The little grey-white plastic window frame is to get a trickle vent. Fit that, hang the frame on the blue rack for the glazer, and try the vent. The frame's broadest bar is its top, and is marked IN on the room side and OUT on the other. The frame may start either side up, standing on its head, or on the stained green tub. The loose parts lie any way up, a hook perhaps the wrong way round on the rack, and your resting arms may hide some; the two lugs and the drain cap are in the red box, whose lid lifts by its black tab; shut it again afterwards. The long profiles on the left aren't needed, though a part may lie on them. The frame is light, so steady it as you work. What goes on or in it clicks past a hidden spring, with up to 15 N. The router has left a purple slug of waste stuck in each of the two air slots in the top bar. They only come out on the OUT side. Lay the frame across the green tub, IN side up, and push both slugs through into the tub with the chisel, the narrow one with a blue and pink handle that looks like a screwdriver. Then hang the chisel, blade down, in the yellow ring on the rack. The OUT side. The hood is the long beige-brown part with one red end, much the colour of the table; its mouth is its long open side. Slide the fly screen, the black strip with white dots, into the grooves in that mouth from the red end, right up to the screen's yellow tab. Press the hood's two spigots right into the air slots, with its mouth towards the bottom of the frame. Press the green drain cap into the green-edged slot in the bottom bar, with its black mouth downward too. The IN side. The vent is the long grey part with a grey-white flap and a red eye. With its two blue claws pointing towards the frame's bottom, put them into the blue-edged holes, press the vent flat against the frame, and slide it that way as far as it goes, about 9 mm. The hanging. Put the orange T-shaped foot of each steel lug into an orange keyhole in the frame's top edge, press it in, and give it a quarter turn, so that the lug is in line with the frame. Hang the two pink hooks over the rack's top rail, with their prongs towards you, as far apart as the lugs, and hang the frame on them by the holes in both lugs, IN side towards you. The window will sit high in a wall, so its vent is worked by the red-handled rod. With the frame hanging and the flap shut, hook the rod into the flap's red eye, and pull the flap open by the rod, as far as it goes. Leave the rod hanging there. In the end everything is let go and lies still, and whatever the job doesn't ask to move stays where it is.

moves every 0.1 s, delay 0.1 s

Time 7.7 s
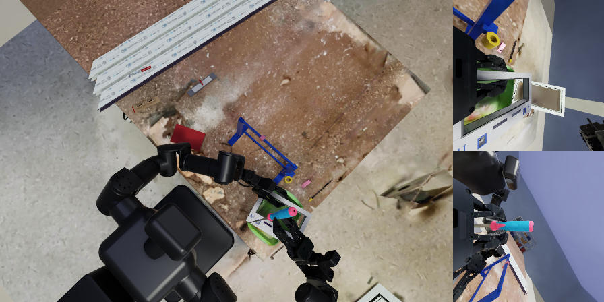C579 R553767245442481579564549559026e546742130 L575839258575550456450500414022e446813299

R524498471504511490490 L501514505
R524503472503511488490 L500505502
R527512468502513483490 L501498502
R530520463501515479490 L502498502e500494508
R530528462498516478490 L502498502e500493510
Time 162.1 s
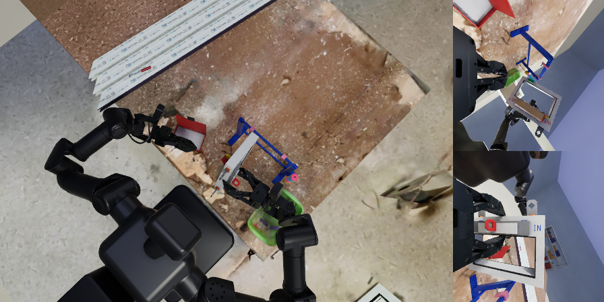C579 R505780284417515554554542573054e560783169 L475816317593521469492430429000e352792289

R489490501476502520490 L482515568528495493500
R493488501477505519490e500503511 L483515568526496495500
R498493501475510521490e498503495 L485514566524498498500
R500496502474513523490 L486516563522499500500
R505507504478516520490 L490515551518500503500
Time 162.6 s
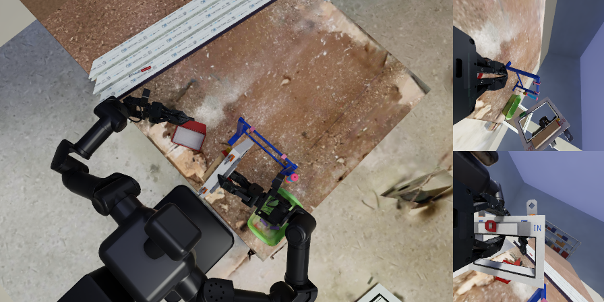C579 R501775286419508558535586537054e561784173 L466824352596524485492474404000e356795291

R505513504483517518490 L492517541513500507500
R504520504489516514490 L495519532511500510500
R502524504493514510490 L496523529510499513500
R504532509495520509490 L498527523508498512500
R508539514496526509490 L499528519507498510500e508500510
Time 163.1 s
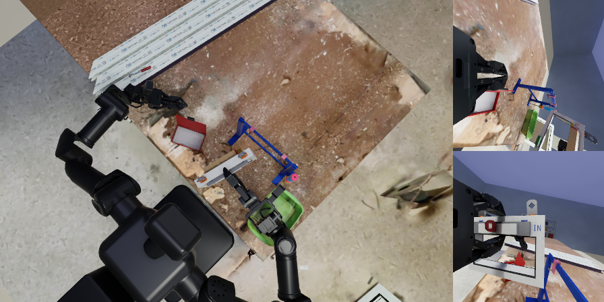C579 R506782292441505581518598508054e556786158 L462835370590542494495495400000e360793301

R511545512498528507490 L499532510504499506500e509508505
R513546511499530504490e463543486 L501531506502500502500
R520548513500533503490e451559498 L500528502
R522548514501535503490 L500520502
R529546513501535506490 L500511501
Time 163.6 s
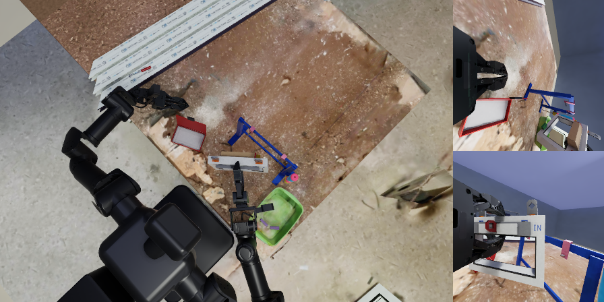C579 R521805301498504600517599496054e539804152 L462850374587550497496501400000e364795303

R533541513503533508490 L499506499
R532533512505528508490 L499502497
R526528512505523508490e441530535 L498501495
R514518511505515505490e457518528 L495497487
R506512510505509502490 L493493481
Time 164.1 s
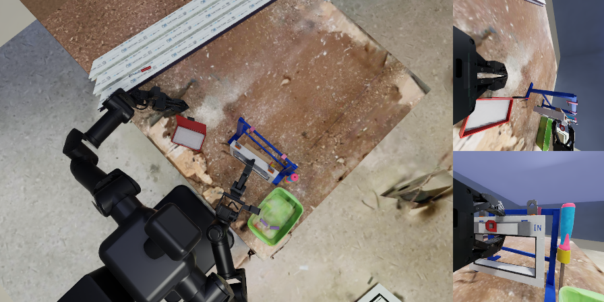C579 R539825306549504587502600495054e511826166 L461852372587549497496501400000e363796302

R503504508504504499490 L490492474
R503499507503502499490 L489490470
R506495508 L488493469
R509493510 L488495469
R505492507 L488501472
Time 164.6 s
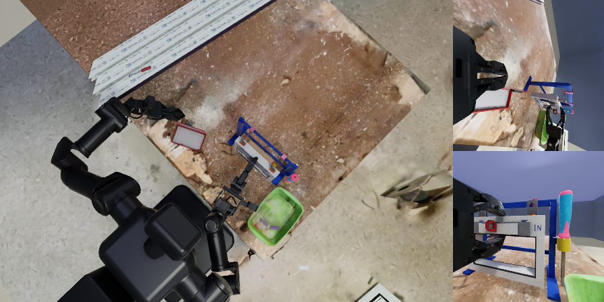C579 R543829310555502583500600498054e504828173 L457847359587549497496501400000e355794291

R501491504e511498504 L489504474
R498493502e511498502 L490508474
R497492502502499498490 L491511473
R497493501 L491516475
R498493501 L492519478
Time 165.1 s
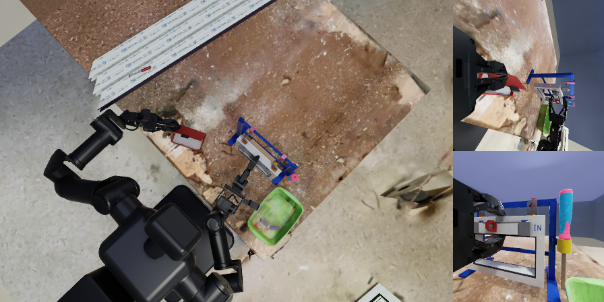C579 R544829311555501583500600498054e507828175 L452851346587549497496501400000e350794279

R499495501 L493522481e500507482
R499496500e509498501 L494523484e502508485
R499497500e510498501 L496522488
R499498501 L497522491
L498517495
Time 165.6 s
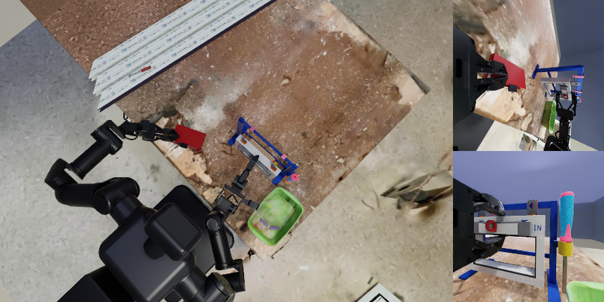C579 R543827311555500584501600500054e509828175 L450861338587549497496501400000e350796272

L499512498
L500509500
L499509500
L501496502
Re508498501 L503485504
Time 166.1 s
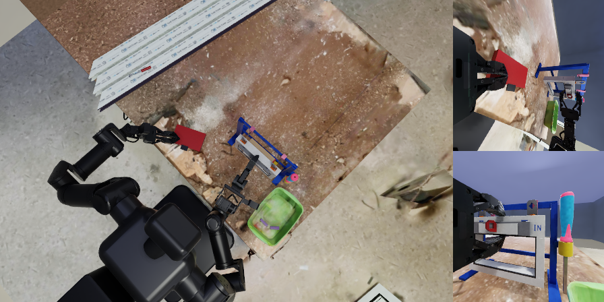C579 R543827311555500584501600500054e510828175 L449866337587549497496501400000e351798272

Re509498501 L504476505
L504474505
L502484502
L501494500
hold
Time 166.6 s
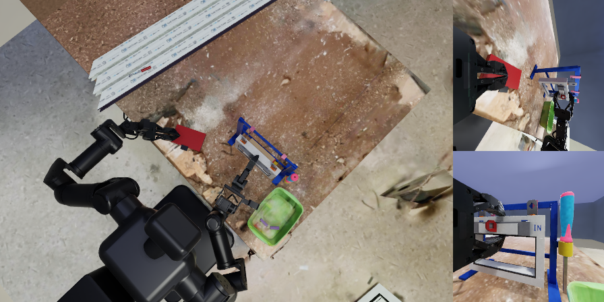C579 R543827311555500584501600500054e511827176 L451857338587549497496501400000e349795272

hold
hold
hold
hold
R503500504499499500490
R506500508
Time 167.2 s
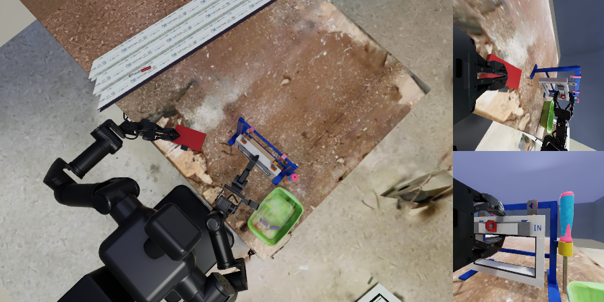C579 R543827311555500584501600500054e512827176 L451857338587549497496501400000e349795273

R508500509500499501490
R508501507
R506501506
R506502506
R506502507
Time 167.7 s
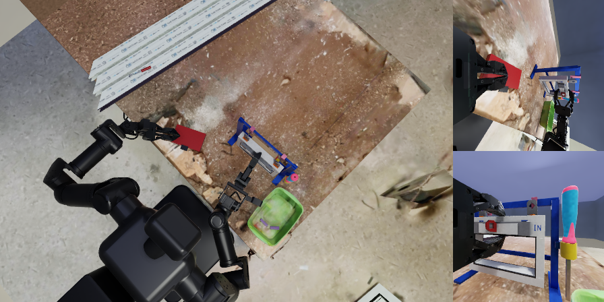C579 R546828315554501584500600499054e514827178 L451857338587549497496501400000e349795273

R506501506
R505501506e508498506
R505502506e508497506
R503501504
R502501501
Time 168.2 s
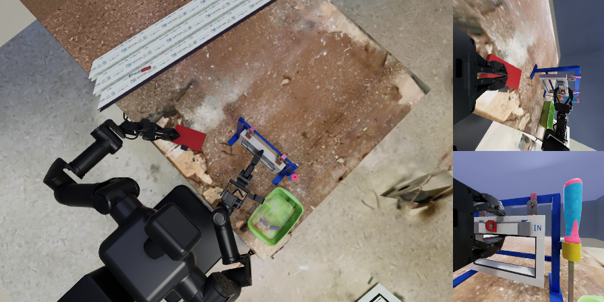C579 R549828318554501584499600500054e516826181 L451857338587549497496501400000e349795273

hold
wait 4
R501503502
R502504502
R502504502
R502503503
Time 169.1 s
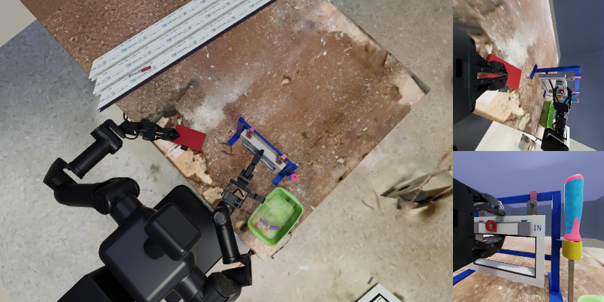C579 R549830318553501585500600499054e516826181 L451857338587549497496501400000e349795273

R502502502
hold
hold
hold
R500501500 L495495512496491496540
R500502500 L491490524492482492540
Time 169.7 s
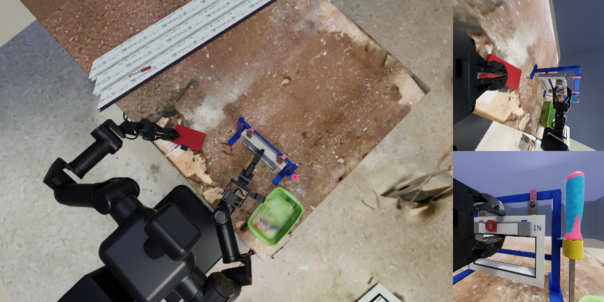C579 R550830319553501584500600499054e516826182 L451856339588548498498500400003e350796271

R500502500500500500519 L484486538488472489538
R500502500500500500519 L481482547486467486520
R492502487499500500517 L480480549487465486508
R483505474498499501508 L480481550487465487500
R479509469 L480482550488466485500
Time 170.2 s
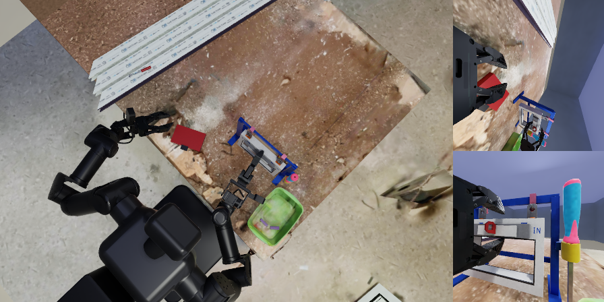C579 R548828316554498584501600501071e516826180 L442849360586534538548472417044e354803260

R481512471 L480483552488465484500e530531485
R486511474498498502500 L479485551487465483500
R490510475498497502500 L480483551488467482500
R498508474498494501500 L480486549487467482500
R502507475498492501500 L479489547485467482500
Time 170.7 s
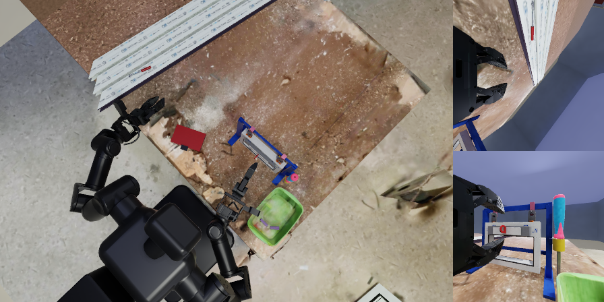C579 R542828303550498587500600502072e517823165 L429843386556529578573439470044e369817256

R512504466497488500500 L481491543484468481500e535521520
R516503459497484500500 L481492542484469481500e532516527
R525501448497482498500e544432437 L485498535483471484500
R526501444497479498500e543418445 L488497532484471485500
R523504453496484498500 L490499529483471483500e542507541
